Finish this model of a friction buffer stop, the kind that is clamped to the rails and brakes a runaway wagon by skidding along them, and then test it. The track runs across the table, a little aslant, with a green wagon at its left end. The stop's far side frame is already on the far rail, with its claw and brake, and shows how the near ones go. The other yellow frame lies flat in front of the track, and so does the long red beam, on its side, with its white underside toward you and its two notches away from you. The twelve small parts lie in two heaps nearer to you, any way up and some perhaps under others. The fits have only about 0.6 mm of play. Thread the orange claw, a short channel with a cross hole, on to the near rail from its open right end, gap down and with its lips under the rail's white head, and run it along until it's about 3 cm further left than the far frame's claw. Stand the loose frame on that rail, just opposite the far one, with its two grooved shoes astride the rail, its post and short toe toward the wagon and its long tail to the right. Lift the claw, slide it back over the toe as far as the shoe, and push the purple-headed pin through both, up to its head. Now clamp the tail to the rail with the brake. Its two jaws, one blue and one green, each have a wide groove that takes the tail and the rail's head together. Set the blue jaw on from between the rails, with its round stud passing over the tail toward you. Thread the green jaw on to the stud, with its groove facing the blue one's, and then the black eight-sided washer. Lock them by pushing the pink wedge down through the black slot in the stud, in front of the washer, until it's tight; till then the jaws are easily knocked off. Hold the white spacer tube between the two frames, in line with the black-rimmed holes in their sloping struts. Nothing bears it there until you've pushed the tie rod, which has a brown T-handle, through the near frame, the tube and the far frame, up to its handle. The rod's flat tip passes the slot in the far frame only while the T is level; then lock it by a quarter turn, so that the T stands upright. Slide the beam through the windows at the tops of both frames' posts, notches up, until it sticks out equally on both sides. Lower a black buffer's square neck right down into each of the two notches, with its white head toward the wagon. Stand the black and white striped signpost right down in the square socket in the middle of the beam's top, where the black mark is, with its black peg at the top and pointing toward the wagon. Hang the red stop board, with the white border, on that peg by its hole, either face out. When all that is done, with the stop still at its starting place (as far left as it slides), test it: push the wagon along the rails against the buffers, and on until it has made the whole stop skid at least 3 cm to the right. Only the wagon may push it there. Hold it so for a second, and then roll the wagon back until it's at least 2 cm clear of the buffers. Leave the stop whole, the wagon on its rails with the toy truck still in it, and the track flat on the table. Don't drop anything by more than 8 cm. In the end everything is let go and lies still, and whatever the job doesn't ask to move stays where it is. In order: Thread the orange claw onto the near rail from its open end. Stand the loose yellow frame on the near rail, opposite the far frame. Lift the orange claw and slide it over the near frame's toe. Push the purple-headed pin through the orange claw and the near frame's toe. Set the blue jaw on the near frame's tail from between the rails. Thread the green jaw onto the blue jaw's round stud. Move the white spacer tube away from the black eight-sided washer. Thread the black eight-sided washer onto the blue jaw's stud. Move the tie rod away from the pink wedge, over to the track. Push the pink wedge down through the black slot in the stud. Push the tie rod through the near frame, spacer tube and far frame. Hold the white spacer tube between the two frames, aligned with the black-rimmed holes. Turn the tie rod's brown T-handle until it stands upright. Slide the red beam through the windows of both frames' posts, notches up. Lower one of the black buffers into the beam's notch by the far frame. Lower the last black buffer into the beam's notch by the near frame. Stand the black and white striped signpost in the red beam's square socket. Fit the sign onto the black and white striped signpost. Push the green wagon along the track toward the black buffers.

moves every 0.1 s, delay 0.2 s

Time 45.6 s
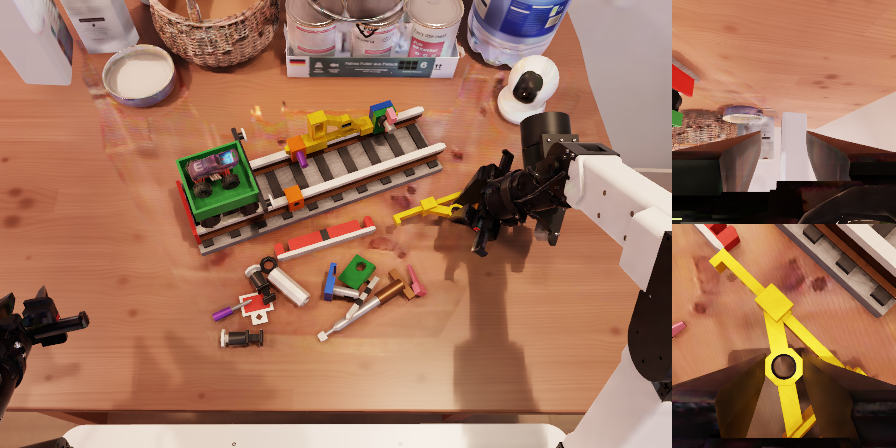C564 R549687349453586521539499592026 L411661306482557580403500478035

R499493503
R499494503
R499494503
R499495503
R499496502
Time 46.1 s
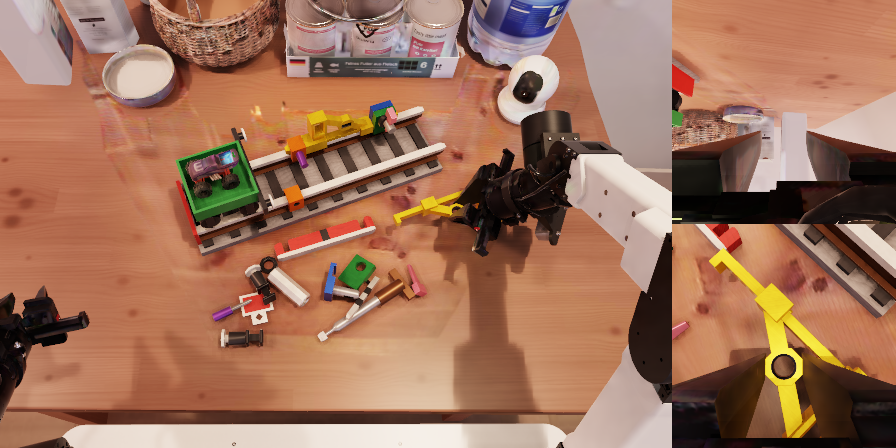C564 R549686349453586521539499592026 L411661306482557580403500478035

R499498501
hold
hold
hold
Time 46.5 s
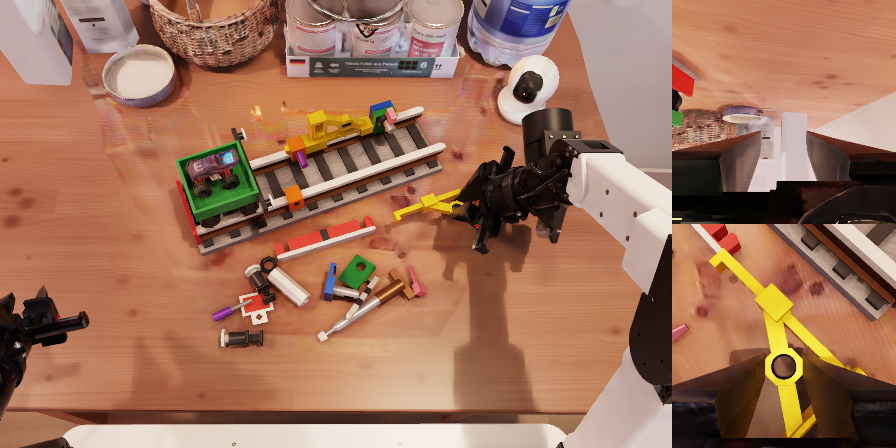C564 R549685349453585522539498592026 L411661306482557580403500478035

R498494501
R497489501501499499490
R495489501505493495490
R495492501509488492490
R496494502512485490490
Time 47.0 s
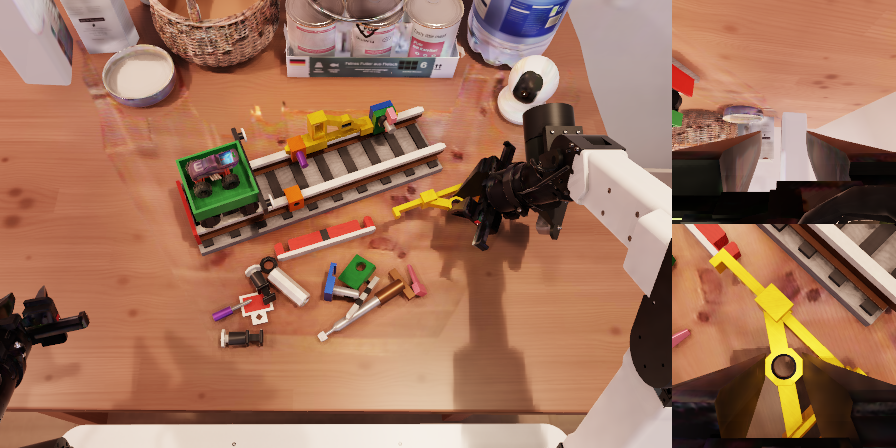C564 R548683350453585522537496593026 L411661306482557580403500478035

R497494503513485489490
R496494504514484488490
R495495504514484488490
R496495504514484488490
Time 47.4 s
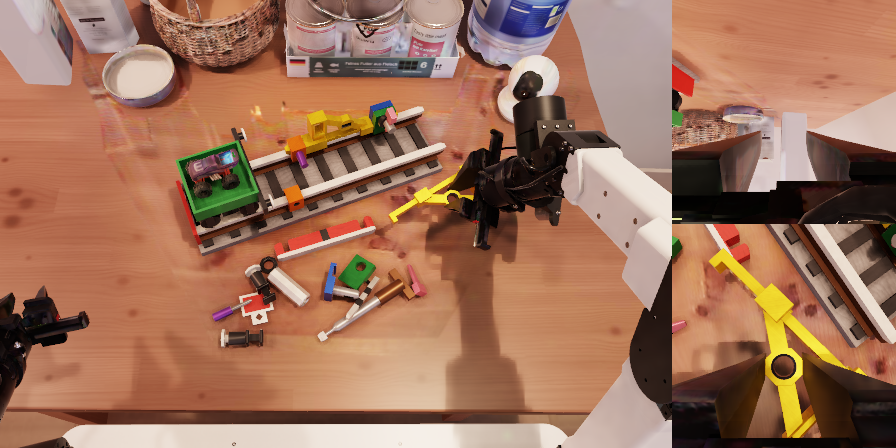C564 R546679351457587526520480596026 L411661306482557580403500478035

R496495504514484487490
R496495505514484487490
R496495505513485487490
R496495505513485487490
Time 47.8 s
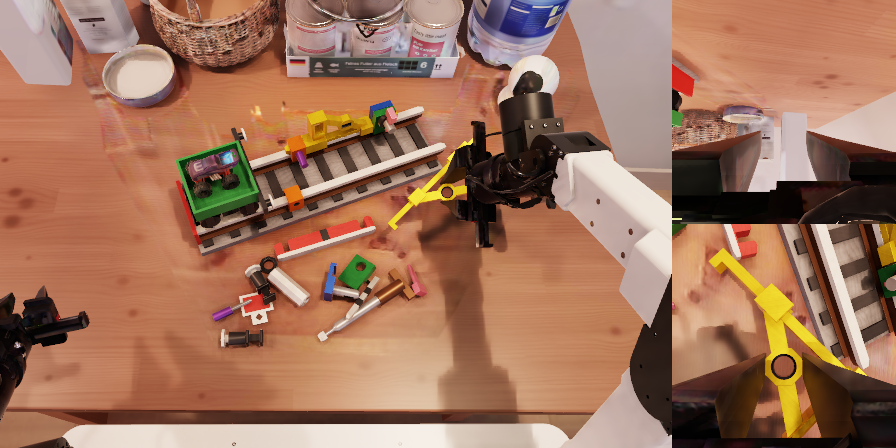C564 R543677352463587532497464593026 L411661306482557580403500478035

R495495505514485486490
R495495506514484486490
R496495507514485486490
R496494507514485486490
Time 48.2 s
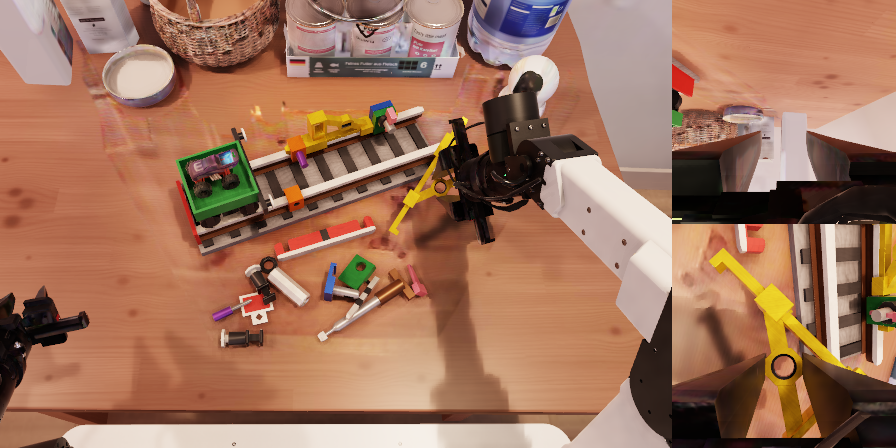C564 R541675353469587538473453584026 L411661306482557580403500478035

R495494507514485486490
R495494508514485485490
R495494508514486485490
R495494508514486485490
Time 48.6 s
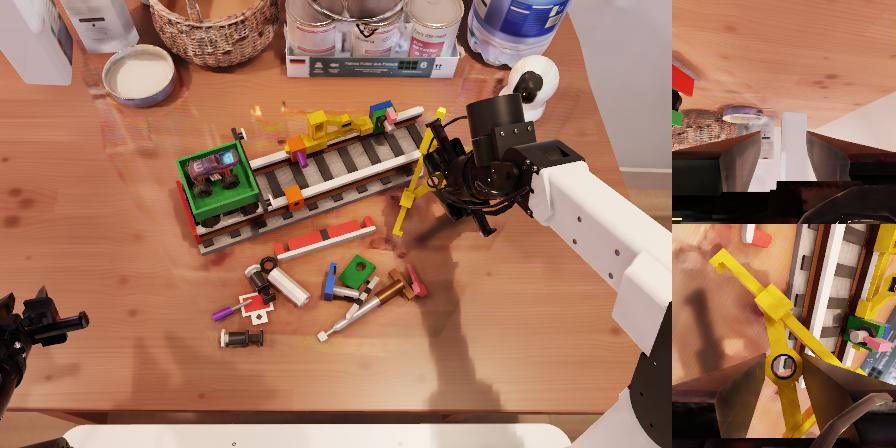C564 R538673354473585545450448569026 L411661306482557580403500478035

R495494508514486485490
R495494508514486485490
R495493509514486484490
R495493509514487484490
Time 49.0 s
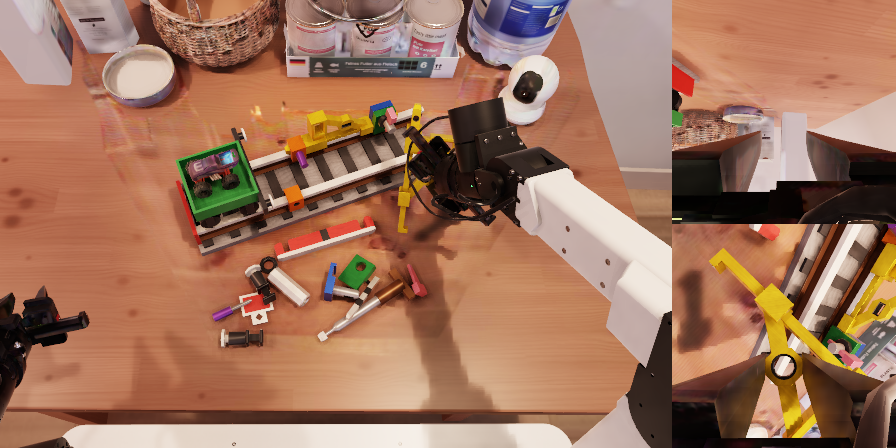C564 R536672355478582552430449551026 L411661306482557580403500478035

R495493509514487484490
R494493509514487484490
R494492509514487484490
R494492509514488483490
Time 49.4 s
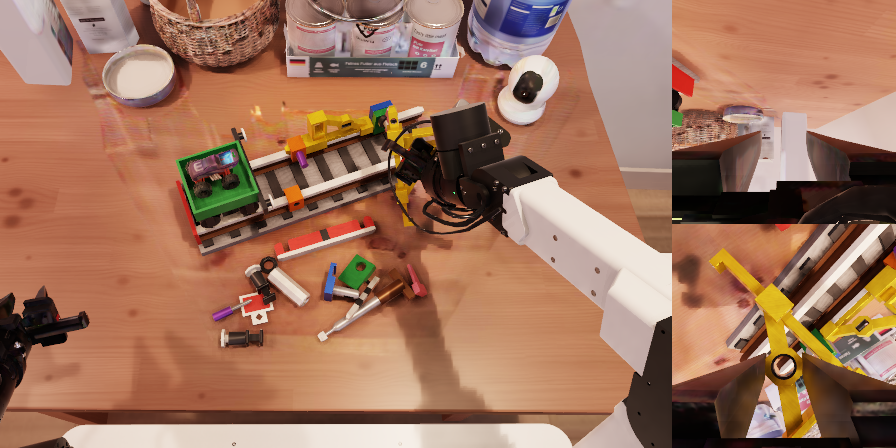C564 R533671357482578559415458530026 L411661306482557580403500478035

R494492509515489483490
R494493509514489483490
R494493510514489483490
R494493510514489483490
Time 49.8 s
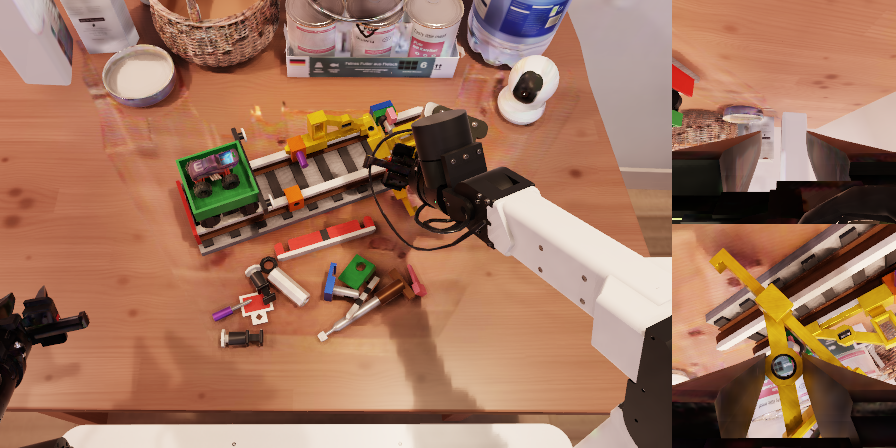C564 R530669359486573567404472509026 L411661306482557580403500478035

R493495509514490482490
R493495509514490482490
R493495509514491482490
R494495510514491482490
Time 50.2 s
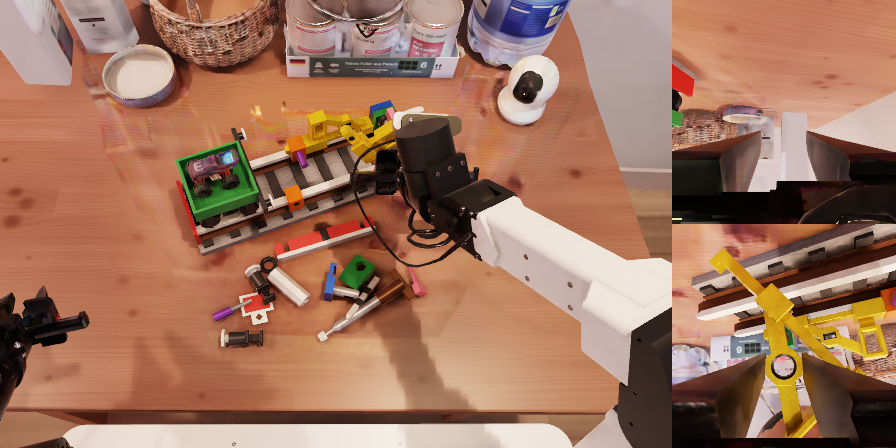C564 R527668361488566574401493491026 L411661306482557580403500478035

R493495509513492482490
R493495509513492482490
R493496508513493481490
R494497508513493481490
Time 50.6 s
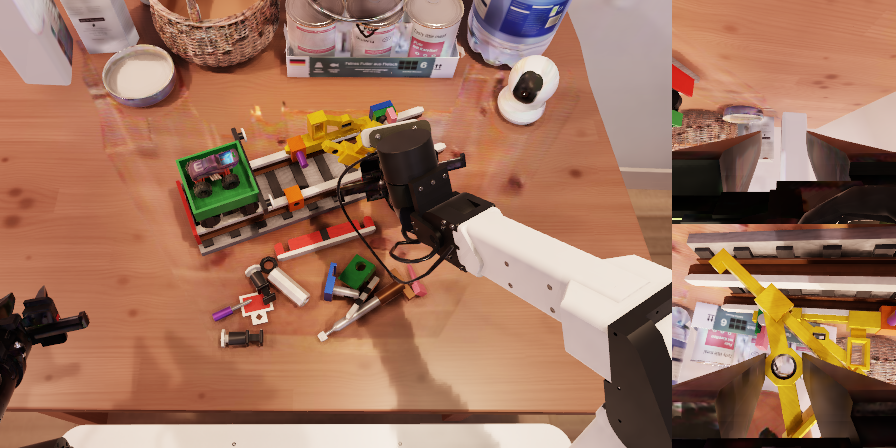C564 R523668363491558581404516478026 L411661306482557580403500478035

R494497508514494481490
R493497508514494481490
R493498508513495481490
R494500508513495481490
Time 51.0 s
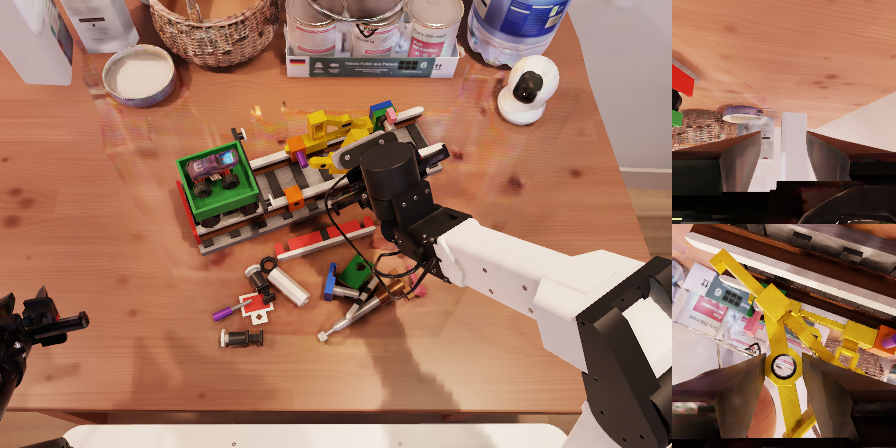C564 R520669365494549587414541471026 L411661306482557580403500478035

R495502507513496481490
R495504506510498486490
R496504505508499491490
R498503504506500494490
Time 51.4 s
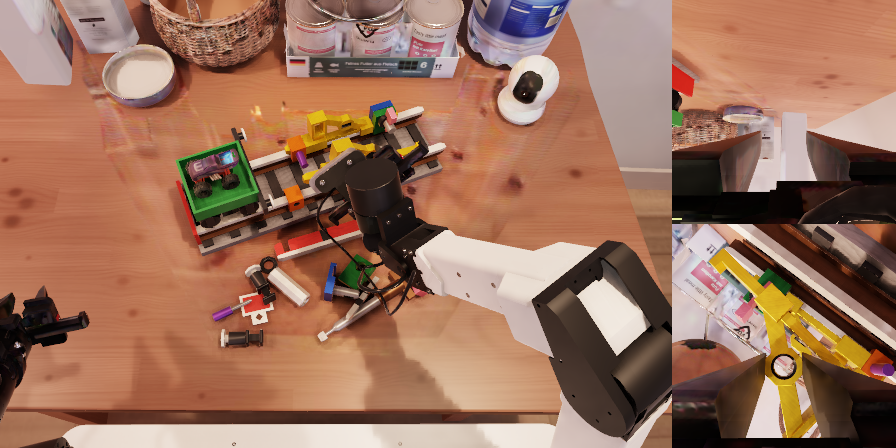C564 R517671366497540592430564469026 L411661306482557580403500478035

R500500503505501497490
R501500502503502499490
R501502502503502501490
R501505502503502501490
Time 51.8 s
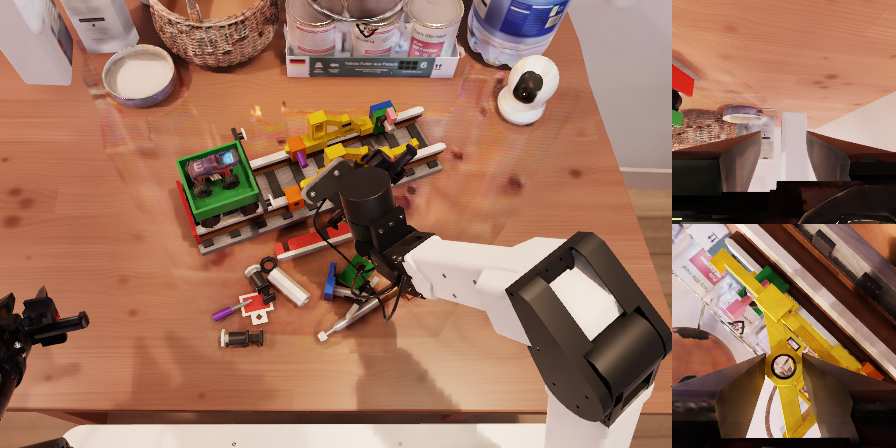C564 R516673367497537593436571470026 L411661306482557580403500478035

R500505502503502501490
R501502501502502501490
R501499501502502501490
R501497501502502501490
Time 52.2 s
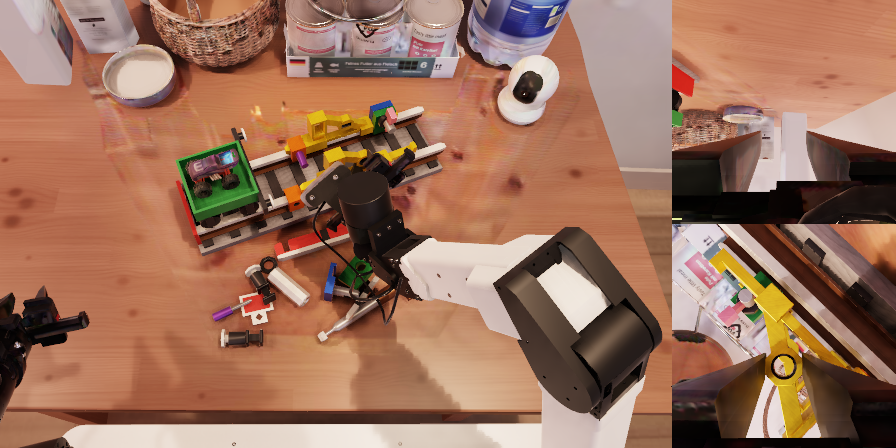C564 R516676368498537593436571471026 L411661306482557580403500478035

R501497501503502501490
R501497501503502501490
R502497501502502501490
R502498501
hold
